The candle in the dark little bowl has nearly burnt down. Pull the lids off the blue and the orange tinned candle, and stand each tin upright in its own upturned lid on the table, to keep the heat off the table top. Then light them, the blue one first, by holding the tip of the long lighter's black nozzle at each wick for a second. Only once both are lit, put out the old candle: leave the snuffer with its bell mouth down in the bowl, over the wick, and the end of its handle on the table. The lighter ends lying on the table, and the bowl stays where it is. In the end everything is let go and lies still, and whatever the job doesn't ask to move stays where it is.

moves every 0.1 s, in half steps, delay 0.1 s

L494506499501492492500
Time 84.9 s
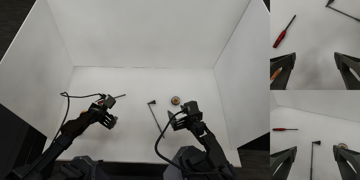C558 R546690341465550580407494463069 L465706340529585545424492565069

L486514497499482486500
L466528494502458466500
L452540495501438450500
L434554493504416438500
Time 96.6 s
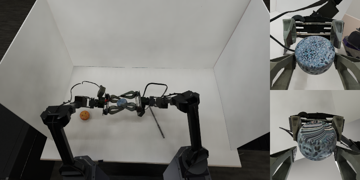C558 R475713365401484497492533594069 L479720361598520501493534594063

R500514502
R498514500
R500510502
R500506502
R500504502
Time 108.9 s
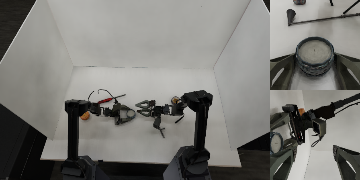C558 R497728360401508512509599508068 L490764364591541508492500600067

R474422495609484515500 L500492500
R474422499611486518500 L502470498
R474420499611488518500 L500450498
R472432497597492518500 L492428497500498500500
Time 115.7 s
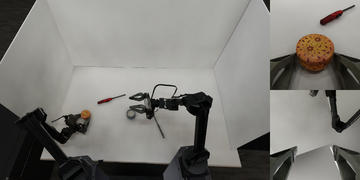C558 R488707358401485497492534594068 L410764363539542582410501543062

L500500500500500500484
L500500500500500500484
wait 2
L500494500
L500488500
L504470498498502498490
L510452497
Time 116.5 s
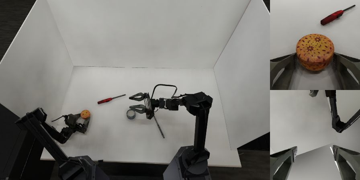C558 R488707358401485497492534594068 L410762364539542582410500543062

L535436492499508490490
L560428486498514482490
L590428481497522476490
L611430479497530472490
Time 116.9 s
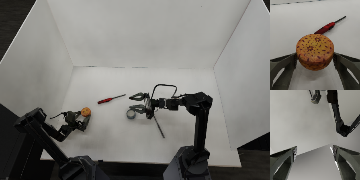C558 R488707358401485497492534594068 L417751363548539579413508549062

L625434477495536469490
L627436475495540469490
L627438473495546471490
L623438473495548473490
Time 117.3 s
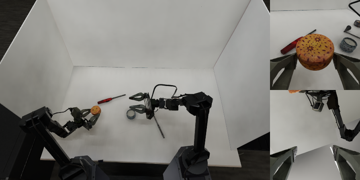C558 R488707358401485497492534594068 L436741360568532566427523564062

L621436474496552479490
L621436478500554482490
L621436480499558486490
L619436480499560488490
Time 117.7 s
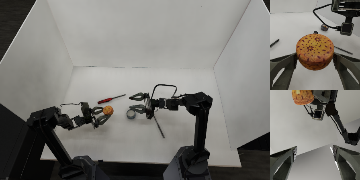C558 R488707358401485497492534594068 L458731355589524539455534582062

L606440483503556492490
L594446484505550494490
L565458491504536498490
L545468497504524498490
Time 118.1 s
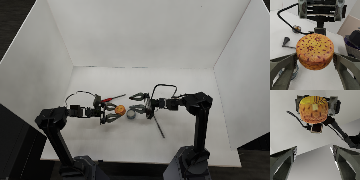C558 R488707358401485497492534594068 L478722350598520505488536593062

L520478502502512498490
L508484505
L501490506
L501490506
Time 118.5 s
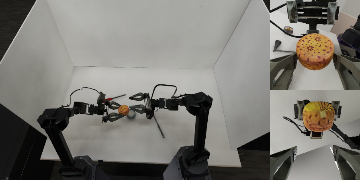C558 R488707358401485497492534594068 L480721350598520500493535593062

L501490506
L502492504
L502494502
L502496502
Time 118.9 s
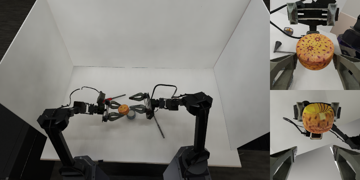C558 R488707358401485497492534594068 L480720351598520500493535593062

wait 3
R498502500
R496504498
R486512495502502502500
R479518490
R467522487
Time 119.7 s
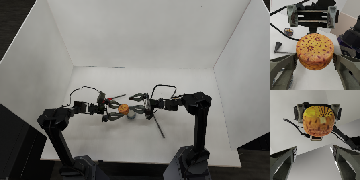C558 R487708358401485498492534594068 L480720351598519500493535593062

R461522488
R461522488
R465520492
R474512499
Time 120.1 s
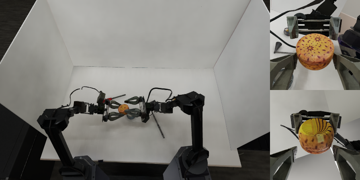C558 R480712355401484497492535593068 L480720351598519500493535593062

R481508504
R489502507
R495500508
R497498508
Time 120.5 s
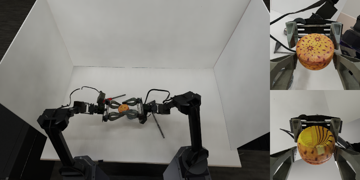C558 R478714354401484498492535593068 L480720351598519500493535593062

R497498508
R497498508
R499498506
R500498504
R500500504
